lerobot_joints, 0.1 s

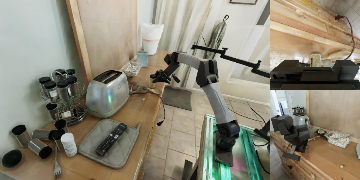R joints -39 140 135 -73 -34 113, 490 -234 59, 49 32 -81, -53 85 2, 38. Camera 233 592 511, 37 -76 -54, -89 -46 4
{"j1.pos": -39.1, "j2.pos": 139.6, "j3.pos": 135.5, "j4.pos": -73.5, "j5.pos": -33.8, "j6.pos": 113.2, "grip.pos": 52}

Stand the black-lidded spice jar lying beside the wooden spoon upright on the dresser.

{"j1.pos": -39.2, "j2.pos": 140.0, "j3.pos": 135.9, "j4.pos": -73.8, "j5.pos": -33.8, "j6.pos": 113.0, "grip.pos": 0}
